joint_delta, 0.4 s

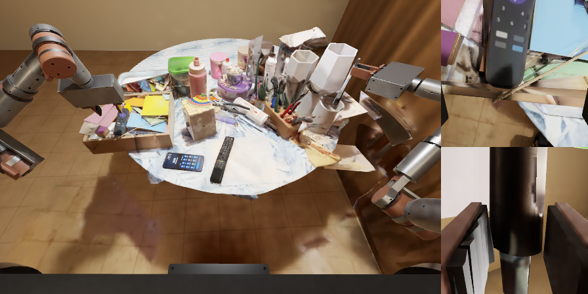R joints -69 72 145 -100 73 94 127, 737 -457 319, 77 61 -17, -62 78 0, 23. L joints -136 -60 129 -112 -40 117 -71, 663 386 206, 29 8 -95, 21 -98 -1, 60. Torso joints 491. Base. Head 0 54. Camera 153 1 662, 61 -1 -80, 0 -100 1

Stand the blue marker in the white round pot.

R492511495492486452503489 L500501501500499499499499 B500500500 E500499
